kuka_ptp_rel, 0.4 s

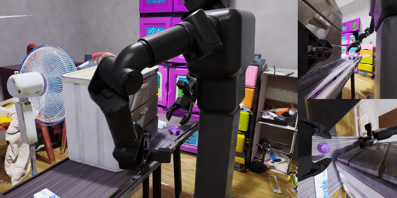R joints -27 -69 79 -133 -28 21 10, 212 -57 64, 13 73 -67, 98 -17 0, 77. L joints 118 116 43 -96 -50 3 66, 231 161 80, 32 -95 -1, -1 0 -100, 12. Camera -286 998 540, 50 -82 -29, -85 -52 0

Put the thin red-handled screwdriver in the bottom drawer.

R: GRIP(77.7)
L: PTP_REL {A1 0.02, A2 0.57, A3 0.21, A4 0.81, A5 0.58, A6 -0.64, A7 0.50}
L: GRIP(34.4)
